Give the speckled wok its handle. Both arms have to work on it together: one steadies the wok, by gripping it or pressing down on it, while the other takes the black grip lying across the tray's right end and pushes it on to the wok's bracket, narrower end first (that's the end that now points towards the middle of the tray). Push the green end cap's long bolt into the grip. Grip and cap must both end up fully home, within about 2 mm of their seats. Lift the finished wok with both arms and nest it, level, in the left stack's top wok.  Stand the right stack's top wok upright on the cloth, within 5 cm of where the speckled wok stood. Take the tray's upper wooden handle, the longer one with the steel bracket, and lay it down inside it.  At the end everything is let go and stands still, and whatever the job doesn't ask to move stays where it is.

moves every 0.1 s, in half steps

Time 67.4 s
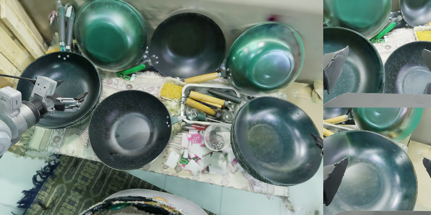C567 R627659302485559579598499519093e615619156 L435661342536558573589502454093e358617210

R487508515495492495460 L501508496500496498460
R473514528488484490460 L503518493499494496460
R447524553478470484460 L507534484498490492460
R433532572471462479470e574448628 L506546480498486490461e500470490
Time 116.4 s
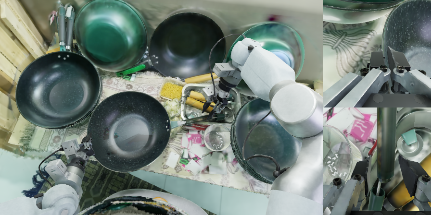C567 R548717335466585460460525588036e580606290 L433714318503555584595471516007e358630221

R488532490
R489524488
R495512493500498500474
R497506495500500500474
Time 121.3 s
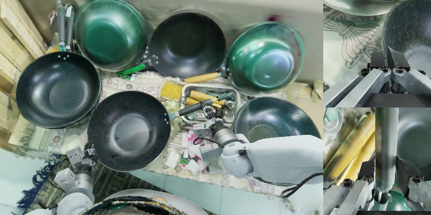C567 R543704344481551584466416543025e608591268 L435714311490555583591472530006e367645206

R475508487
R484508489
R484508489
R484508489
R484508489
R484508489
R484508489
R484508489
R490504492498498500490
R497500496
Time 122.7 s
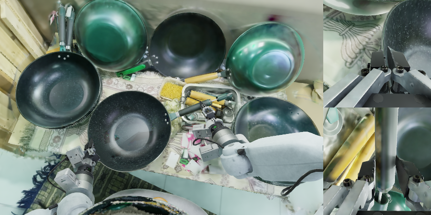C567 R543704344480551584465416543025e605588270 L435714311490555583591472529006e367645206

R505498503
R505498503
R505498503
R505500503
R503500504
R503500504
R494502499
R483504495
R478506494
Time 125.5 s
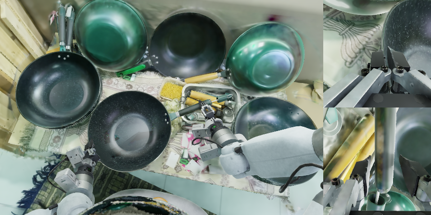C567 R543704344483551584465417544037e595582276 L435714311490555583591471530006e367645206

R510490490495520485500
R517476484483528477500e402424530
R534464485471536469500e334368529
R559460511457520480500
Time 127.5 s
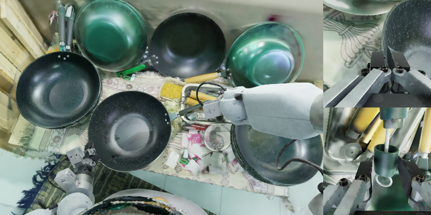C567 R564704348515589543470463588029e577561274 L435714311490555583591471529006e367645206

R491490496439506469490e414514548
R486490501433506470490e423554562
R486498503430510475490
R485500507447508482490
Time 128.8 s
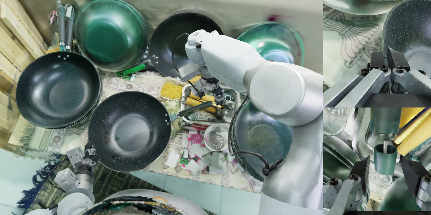C567 R561703347537592488475523594039e564579289 L435714311490555583591471530006e367645206

R498502502526496509500
R499502496546494517500e617454442
R496504493562490524500e656464420
R490506480565488528500
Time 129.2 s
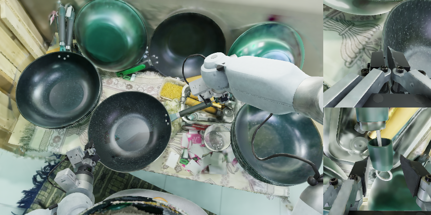C567 R563702351525593528470480593039e585573278 L435714311490555583591471530006e367645206

R487510476565486528500
R489512474547490521500
R490514471529496515500e550522466
R491508487514496507471e514504489
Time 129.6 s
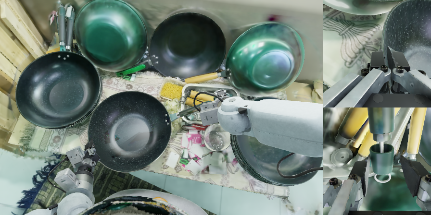C567 R561703349510581558470447579036e604577266 L435714311490555583591471529006e367645206

R502506487500498502471
R502500500500500500479
R502498500500500500482
R502500500500500500482
R502500500500500498482
hold
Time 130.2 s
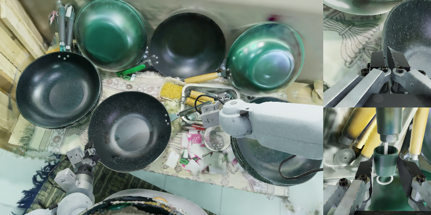C567 R561703348510581558470447579029e603576266 L435714311490555583591471529006e367645206

hold
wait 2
R500492498504504489490
R499486496506506478490
R484492493487506478490e359418559
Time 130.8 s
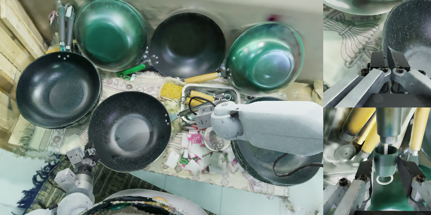C567 R561703347520580557469450581029e593572271 L435714311490555583591471529006e367645206

R499490496470506473490e360428546
R499488504450510475490
R498494502432516477490
R498494509433516479490
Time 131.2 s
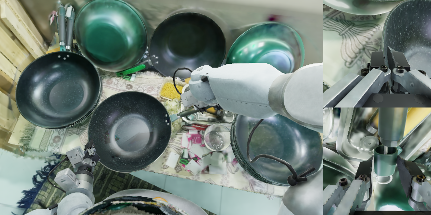C567 R561702344538591518471494595029e566565281 L435714311490555583591471529006e367645206

R496498513439516479490e456604566
R494500513456512484490e503616555
R488506511468512494490
R492504510486506501490
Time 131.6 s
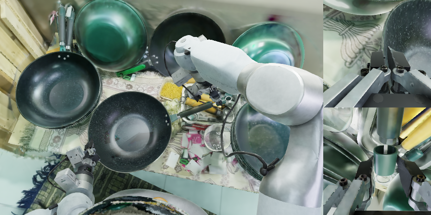C567 R561701345548587487479526594029e561582291 L435714311490555583591471529006e367645206

R494504511
R496502503
hold
hold
hold
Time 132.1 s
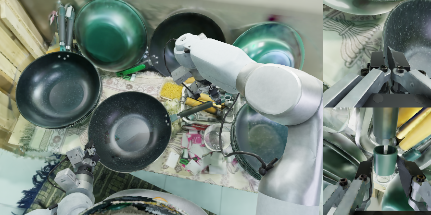C567 R561701345548587486479526594029e561583291 L435714311490555583591471529006e367645206

R499500496505498497490
R503496493511494496490
R502498489510494498490
R502504489508496500490
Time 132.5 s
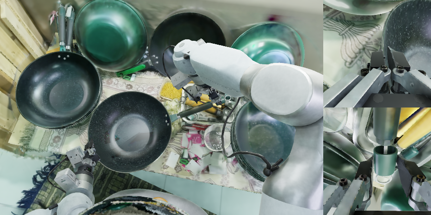C567 R561702345549587494476520595029e563580290 L435714311490555583591471529006e367645206

R501504496511498502490e537498491
R498502498511498504490e541502490
R494504501509498504490
R495502503509496504490
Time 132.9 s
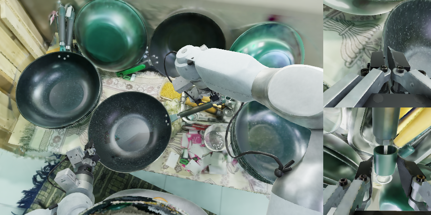C567 R561702346548588502475512596029e569579288 L435714311490555583591471529006e367645206

R491500508511496504490
R493498504509496504490
R491496504509496504490e529502490
R490494502511496504490e531504490
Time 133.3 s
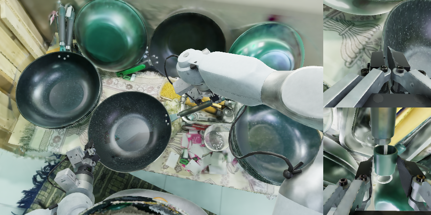C567 R560701348545589510472503596029e574578286 L435714311490555583591471530006e367645206

R491496498511498504490
R493494497509498502490
R493496497509496502490
R496496499511496504490
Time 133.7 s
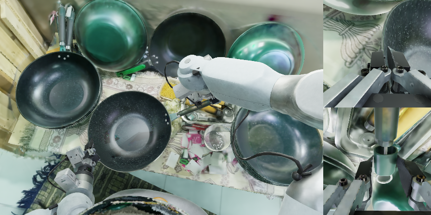C567 R559700348543589518470496595029e578578284 L435714311490555583591471530006e367645206

R498500492507498503490
R502500487
R502500489
R503498493
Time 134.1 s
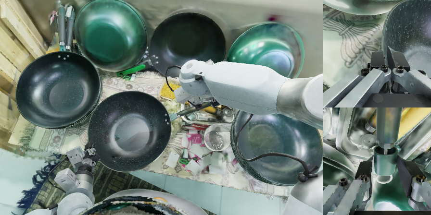C567 R559701346542589520469493595029e580577283 L435714311490555583591471530006e367645206

R503500495
R503500495
R503500495
R503500495
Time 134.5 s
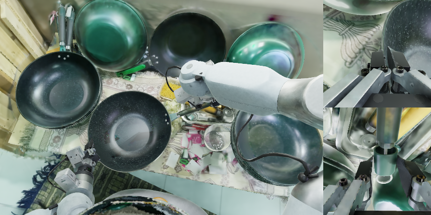C567 R559701346542589520469493595029e580577283 L435714311490555583591471530006e367645206

R503500495
hold
hold
R502502500502502500490
R503502504504502501490
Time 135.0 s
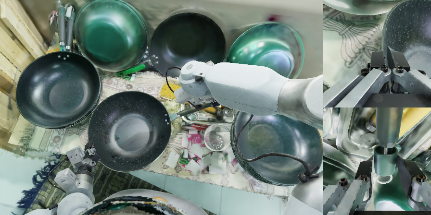C567 R559700346542588520470492595029e580576282 L435714311490555583591471529006e367645206

R502502508513498504490
R500500510520496506490
R501498504524494508490
R507494507527490505490e464434481
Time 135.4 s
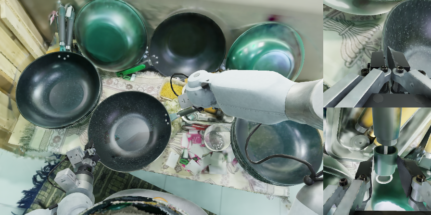C567 R560701348537586535469476592029e580570280 L435714311490555583591471529006e367645206

R510494500521490502490
R510496498517494503490
R502496502511496502490e491484494
R502496502
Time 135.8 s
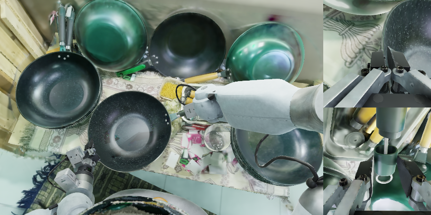C567 R562700347534583544466468588029e578565277 L435714311490555583591471529006e367645206

R497496505
R497498507
R497498507
R495498507
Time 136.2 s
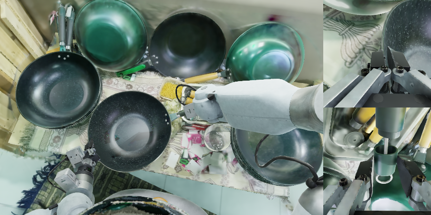C567 R561700347534583544465467588029e577564277 L435714311490555583591471529006e367645206

R497498505
hold
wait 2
R496498501509498502490
R494496499515494505490
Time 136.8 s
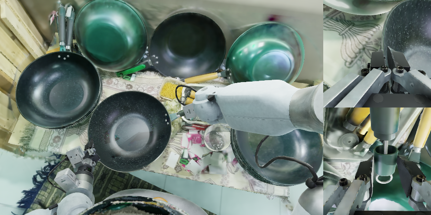C567 R560700349532582548465464586029e577564277 L435714311490555583591471529006e367645206

R498500490522492506490
R496502491526492507490e476488501
R496504489530492506490e475498509
R494506489532490506490
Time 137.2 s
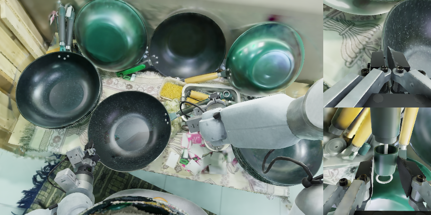C567 R559698349524569568463442572029e574563278 L435714311490555583591471530006e367645206

R495508487530488508490
R495510487531490510490
R498508488530492508490e511552524
R496510489526492507490e509556525
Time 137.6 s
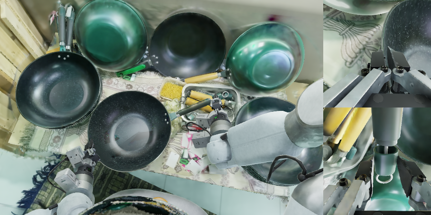C567 R557698348514552584462424553029e578573282 L435714311490555583591472530006e367645206

R496508491524492508490
R498508492524492508490
R501508494520494506490e498546519
R501506496513496506490e481530518
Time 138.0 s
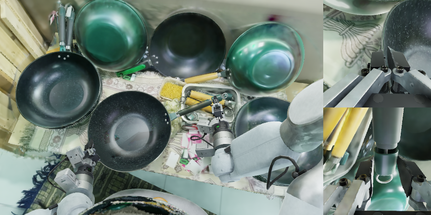C567 R557699347508538592465415538029e581583285 L435714311490555583591472530006e367645206

R500504500506498501490
R504504499
hold
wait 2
R495500497
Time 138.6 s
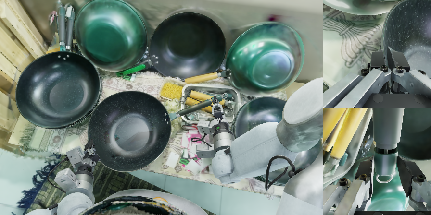C567 R557699347507536593465414536029e579585286 L435714311490555583591472530006e367645206

R491502496
R487504494
R484506493e478502511
R482506493e476502511
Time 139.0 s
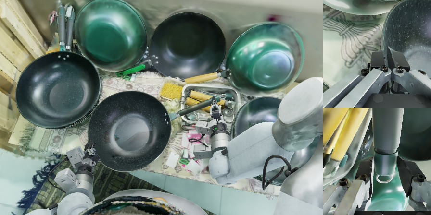C567 R555699347508536593465414536029e578586287 L435714311490555583591472530006e367645206

R478506494
R478506494
R480506494
R482506493
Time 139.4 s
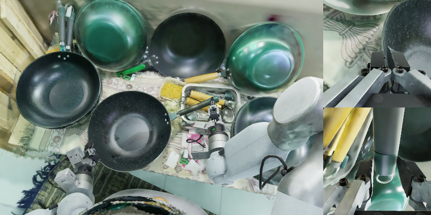C567 R554700347509536593464414537029e576586288 L435714311490555583591472530006e367645206

R482504493
R482504493
R482504493
R482504493
R482504493
R482504493
R482504493
R487504494490498500490
R489504496484500499490
R489500498477502496490
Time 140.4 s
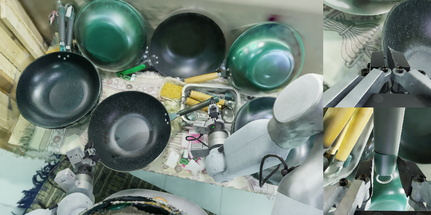C567 R554701347511543590463418544029e573581287 L435714311490555583591472530006e367645206

R491502498470506494490
R491500498468508492490
R491500496466508492490
R491500498466508492490
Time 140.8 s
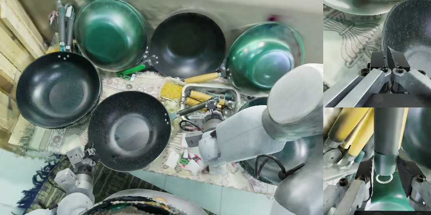C567 R555701346521562576462434565029e564566283 L435714311490555583591472530006e367645206

R489500498466508492490
R492502500466508492490e484464479
R492502500466508492490e499478486
R491502498464508493490
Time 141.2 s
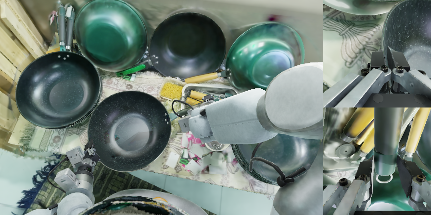C567 R555701346530577556463456582029e559559280 L435714311490555583591471530006e367645206

R491502498464510493490
R494502499468510494490
R492504502470508494490
R494504501470508494490
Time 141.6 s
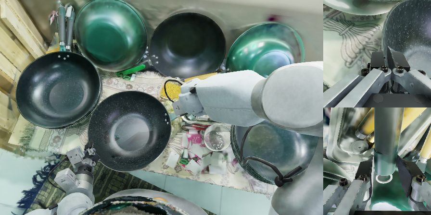C567 R555701346539586534467479592029e558561281 L435714311490555583591471530006e367645206

R494504499473508495490
R494504501479506496490
R494504501483504497490
R494504499492502500490
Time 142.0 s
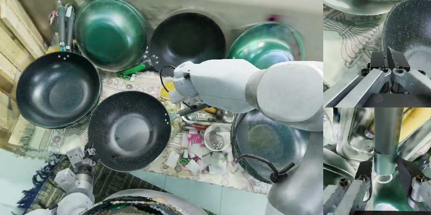C567 R555701346543588520470493595029e559566284 L435714311490555583591471530006e367645206

R494504499
R495504497
R495504497
R495504497
R495504497
R495504497
R495504497
R497500496
R497494496
R502494498
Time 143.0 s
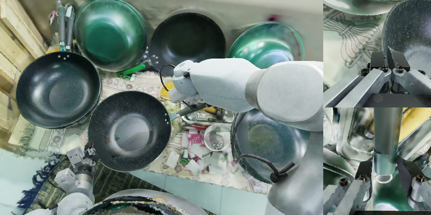C567 R555701346543588520470493595029e560566284 L435714311490555583591471530006e367645206

R504496499e533512500
R506496501e539516500
R506500499
R504498499
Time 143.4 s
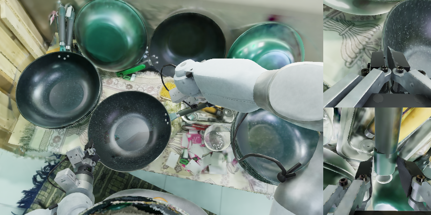C567 R555701346542589519470494595029e564568284 L435714311490555583591471530006e367645206

R504498499
R504498499
R504498501
R504498501
R504498499
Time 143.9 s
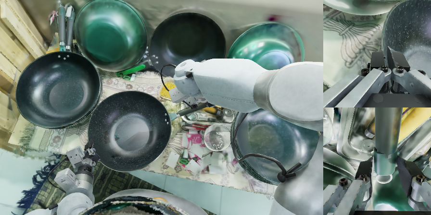C567 R555701346542589519470494595029e564568284 L435714311490555583591471530006e367645206

R504498501
hold
hold
hold
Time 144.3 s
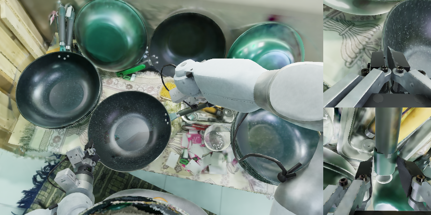C567 R555701346542589519470494595029e564568284 L435714311490555583591471530006e367645206

hold
hold
R498502500509498502490
R494504499517496505490
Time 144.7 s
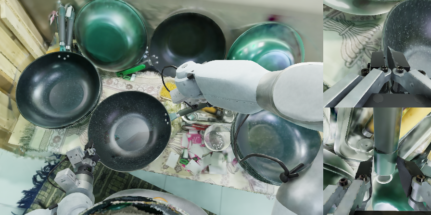C567 R556701347541588524470489595029e566567283 L435714311490555583591471530006e367645206

R493504495524492508490
R486506493529488511490
R487506488533488512490
R491504487535488511490e471464487
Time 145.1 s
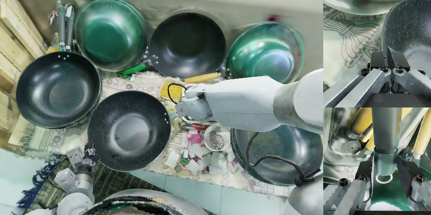C567 R556700348533582547466463587029e570564280 L435714311490555583591471530006e367645206

R491504487536486509490
R491506485536486509490
R491508485534486509490
R491510485535486511490
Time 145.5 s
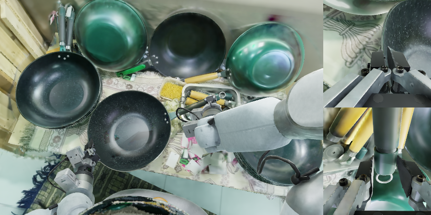C567 R555699348522565572462438568029e570565281 L435714311490555583591471530006e367645206

R493510485535488511490
R493510485535488511490e526568528
R491512487533488512490
R491514487531490512490
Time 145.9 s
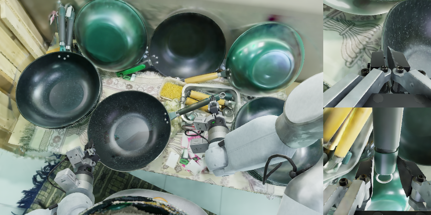C567 R555699348511544589463419545029e576579285 L435714311490555583591472530006e367645206

R489512488525492511490e514572520
R488512490520494508490e498558519
R487508494513496504490
R486510493505498503490
